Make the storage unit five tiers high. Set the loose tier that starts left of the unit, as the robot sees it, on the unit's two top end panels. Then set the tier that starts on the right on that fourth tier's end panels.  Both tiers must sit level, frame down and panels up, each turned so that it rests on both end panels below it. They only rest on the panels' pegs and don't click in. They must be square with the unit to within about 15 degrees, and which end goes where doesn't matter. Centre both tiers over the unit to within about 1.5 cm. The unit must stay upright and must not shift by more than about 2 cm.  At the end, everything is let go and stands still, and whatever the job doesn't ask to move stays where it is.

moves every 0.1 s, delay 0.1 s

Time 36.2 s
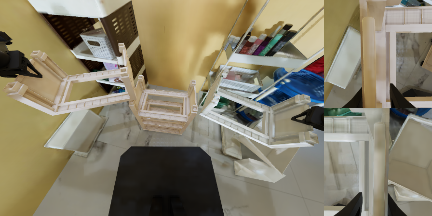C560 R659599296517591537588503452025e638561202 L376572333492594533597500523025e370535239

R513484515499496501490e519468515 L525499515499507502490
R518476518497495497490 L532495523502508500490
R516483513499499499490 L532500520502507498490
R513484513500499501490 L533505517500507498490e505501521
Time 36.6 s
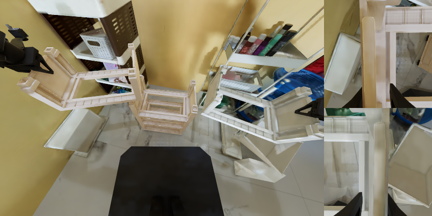C560 R660594303514592537591502460025e643552207 L384571339493594533599501516025e371536246

R512483515499497502490e513469515 L532502518500507500490e505496523
R516474521500496499490e516460520 L536497521501507500490
R519477514499498496490 L528498517502505499490
R516482511500500500490 L535503518501507498490
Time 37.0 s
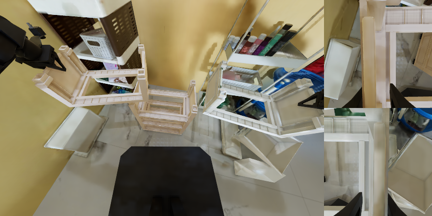C560 R661586309511592538595502468025e647543213 L393572344494594533599503510025e374536254

R513481512500499502490 L535502518500507499490e508496525
R516473515499498500490e509465517 L540499523501507499490e510493530
R517473514e508466514 L528499515500505500490
R518471510500501497490 L529501513501505500490
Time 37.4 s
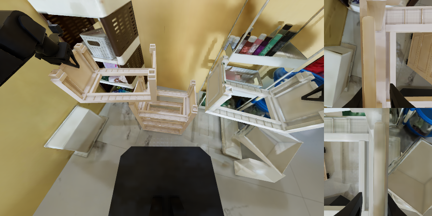C560 R661580314507592538597503475025e649536217 L405572350497594533600502502025e377536263

R514474507499501501490 L534501513500505500490
R514469509500501501490 L542500515501506499490e512495526
R517457511501501498490 L547501512501506498490e512492526
R516455508e502471508 L543499504500505500490
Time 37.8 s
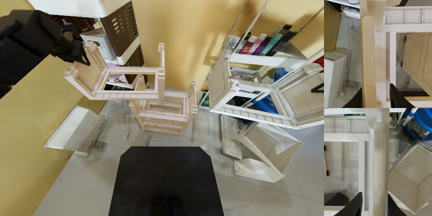C560 R662572316505593535598503478025e650527221 L415573354499595533600502499025e380536270

R514461506502503500490 L541500503501505500490
R515459506501503500490 L546499502501506499490
R514460504 L547499500501506499490e513492522
R515457506502503499490 L544498500502506499490e512487521
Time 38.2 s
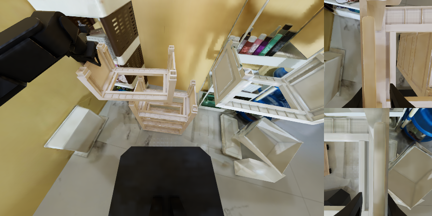C560 R662561317504595532598503480025e651519223 L428574355500594533600501497025e384535277

R514454508504503500490 L543497498501506501490
R513454507503502500490 L545499499501505500490
R514457506503503500490 L546499500501506500490
R513459506503504500490 L544498499501506499490e517490523
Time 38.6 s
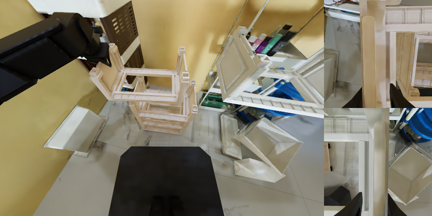C560 R664549319504595532598502481025e650512225 L441574355500595532600502494025e389532284

R512465505503503501490 L538498499501505499490e515485520
R511469504503503501490 L530496498502505501490
R511472503503504501490 L528497499502504500490
R510476503503503501490 L524499498501504500490
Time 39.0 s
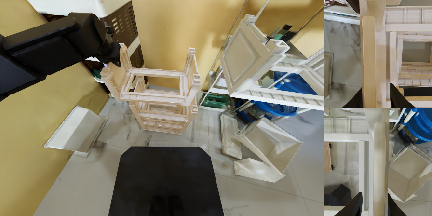C560 R664542319504595532598502481025e650507226 L451575354501595532600501492025e393529290

R509477503503503500490 L521498499501504500490e510485512
R509478503503504501490 L519497500501503500490e509481511
R509478503504503501490 L516494499501503501490
R509478503504503501490 L517497500502503500490
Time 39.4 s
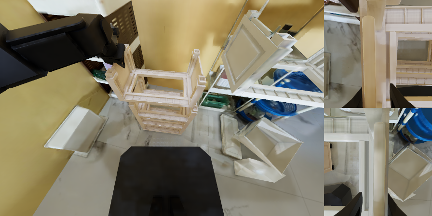C560 R665540320504595532598502482025e649505227 L454574354501595532600502491025e396525293

R509479503503503501490e497485501 L518499499501503500490
R509478503503503501490e496483501 L519499499501503500490e509489509
R511479502502504499490 L518498499501504499490e509487508
R510486501502504500490 L513495499501504500490
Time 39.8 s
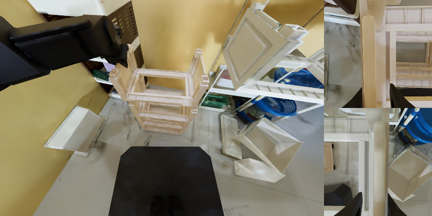C560 R665536320504595532598502482025e649502227 L458575354502595532599501490025e398524295

R509490500502504501490 L509497500
R509490500502504501490 L509499499
R509489501502503501490 L509498499
R509490501502503501490 L509498499
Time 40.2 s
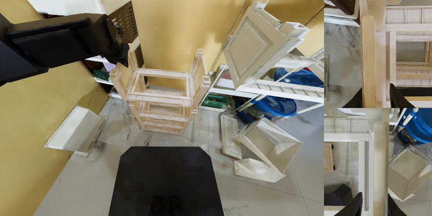C560 R665536320503595532598503482025e648501227 L458575354502594533599501490025e398522295

R507490501502503500490 L507498499
R503494501 L505499499
R501495501 L502499499
R501497501
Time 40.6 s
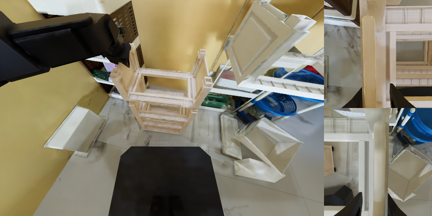C560 R667534320504594533598503479025e648501227 L460574354503594533599501488025e399522296

R501497500
R500498500
hold
hold
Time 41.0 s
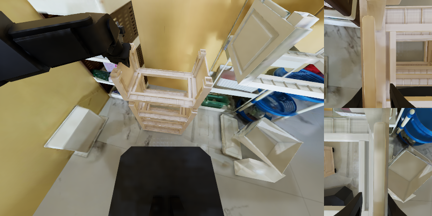C560 R667533320504594534598504479025e648501227 L460574354503594533599501488025e399522296

hold
L503507499
L506511498
L507514496
L506515496
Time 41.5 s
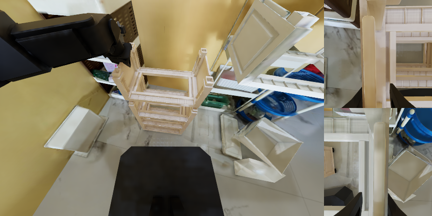C560 R667533320504594534598504479025e648501227 L462575354503594534599501488025e400523297

L503515497
L501514497
L500510498500501500490e501499501
L500510498e500499500
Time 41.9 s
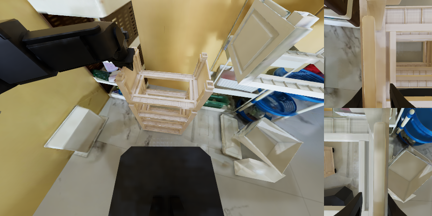C560 R667533320504594534598504479025e648501227 L464579354504594535599500488025e401525297

L497509498
L497507501
L497508500
L496507499
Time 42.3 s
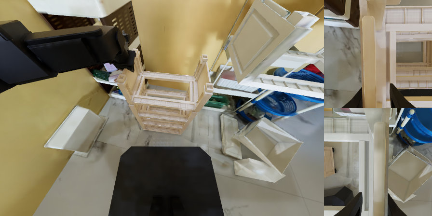C560 R667533320504594534598504479025e648501227 L464581353504594534599501487025e401525297

L496506500
L497505500
L496506500
L496506500
L497504500
L497503500
L497503500
L497503500
L498502500
hold
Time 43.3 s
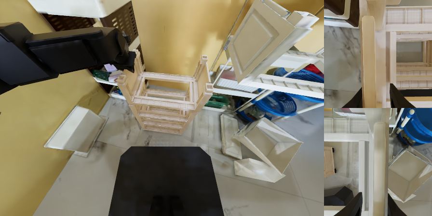C560 R667533320504594534598504479025e648501227 L464581353504594534599500487025e401525297

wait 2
L500501500500500500536
L500501500500500500536
L500501499499499500531
L500501499499499500511
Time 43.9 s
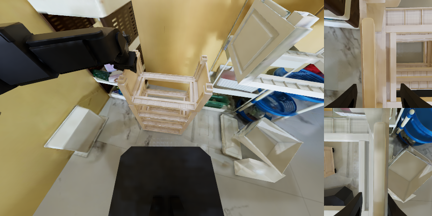C560 R667533320504594534598504479025e648501227 L464581353504594534599501486058e401525297

hold
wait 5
R493500503
R484500505
R472499509500497499490 L499493497
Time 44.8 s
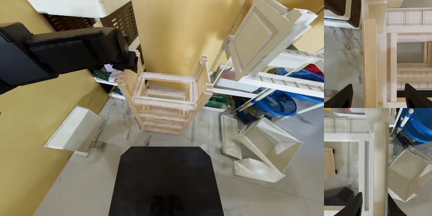C560 R666533321504594535597505476025e648500228 L464581353504594534599501487059e401525297

R460499513499494499490 L499486495
R466498511498495498490e493474508 L502486495
R467497510498496498490e491471509 L501480493
R467500508498497498490 L499476489
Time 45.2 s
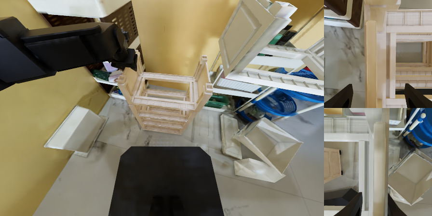C560 R654532325503593536598505479025e646494230 L464577352503594533599501488059e400522297

R462502510498496498490 L498470488
R472505506497496499490 L499479492
R472503506497496498490e490477511 L489486490
R467501508e488475512 L478488486e480484479
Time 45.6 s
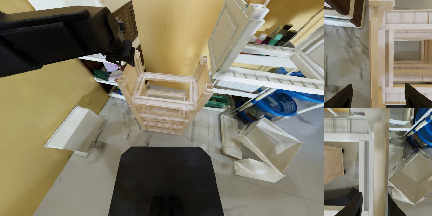C560 R643532329501593536598507481025e643486233 L463570349504594534599501487059e397517294

R462501507497497497490 L470483484e474480472
R472505504498496499490 L479487490
R473506503498496499490 L480497488
R468506504 L474500486
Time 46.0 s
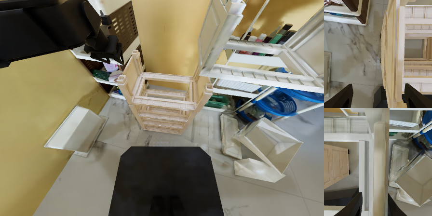C560 R633532331502594535598505482025e640480237 L454565345504594534599500487059e390513286

R458501506499497498490 L462500483
R469501504499496498490 L473500488
R470503502498496499490 L477500488
R467505503 L475499486
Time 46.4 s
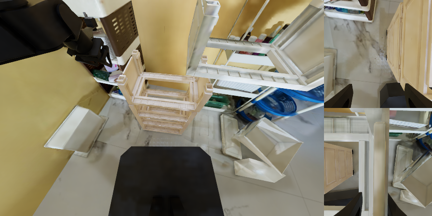C560 R621531333502593536598505482025e637475242 L442565341504594534599501487059e383512275

R460503505498496498490e493495520 L465499483
R470504502498496498490e498503515 L473499488
R471505503499497500490 L479499489
R468506502 L478499488e489495474
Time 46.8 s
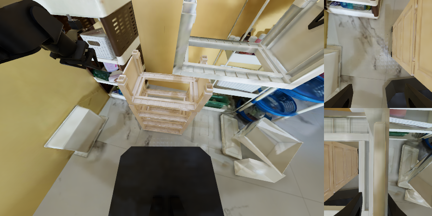C560 R610531335502594535598504483025e634474247 L431565337504594533599501487059e377512265

R459502505499496499490 L469498486e487495467
R470502503499495499490e497504517 L475498491
R473505502499497499490e500510519 L483500493
R467508503 L484500494
